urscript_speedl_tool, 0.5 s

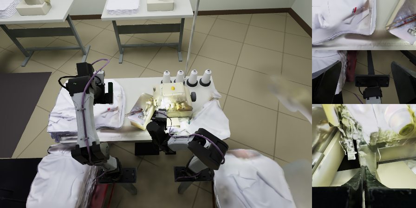R 11 862 494, 11 20 97, 99 0 -11, 0. L -283 665 472, -1 87 49, 100 0 2, 87. Camera 970, -2 82 57, 100 2 0

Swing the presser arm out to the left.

speedl(in_tool([0.000, 0.000, 0.000, -0.01, 0.01, -0.01]), a=5) # right
rq_move(255) # right
speedl(in_tool([0.000, 0.000, 0.000, 0.00, 0.00, 0.00]), a=5) # left
rq_move(0) # left
